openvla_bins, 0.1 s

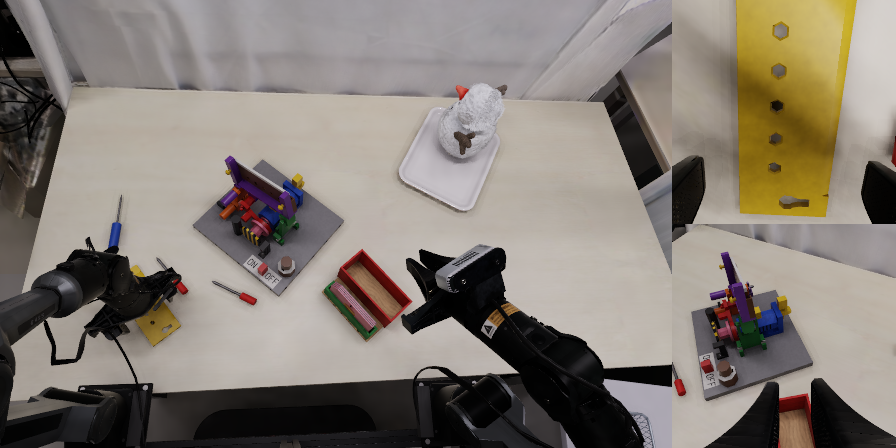R 120 56 596, -51 -44 73, 83 -46 30, 16. L -357 163 785, -11 43 89, 74 -56 37, 83. Camera 859, 11 -41 -91

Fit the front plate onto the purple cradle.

128 128 128 128 128 128 43 128 129 131 128 128 128 214
